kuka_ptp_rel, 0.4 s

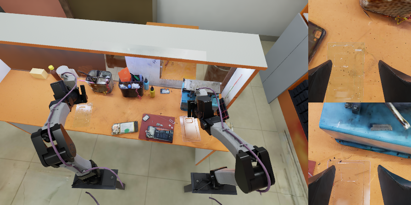R joints 17 82 46 -3 9 5, 373 -222 117, 78 7 -62, 11 -99 3, 65. L joints 23 95 66 -13 13 10, 418 460 141, 76 9 -65, 13 -99 1, 73. Camera -81 -6 955, 51 2 -86, 4 -100 -1

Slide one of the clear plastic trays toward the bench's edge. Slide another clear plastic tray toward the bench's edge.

R: PTP_REL {A1 2.12, A2 8.28, A3 -4.55, A4 15.05, A5 1.87, A6 1.71}
R: GRIP(64.0)
L: PTP_REL {A1 1.42, A2 7.69, A3 -1.96, A4 13.46, A5 1.67, A6 0.50}
L: GRIP(71.6)
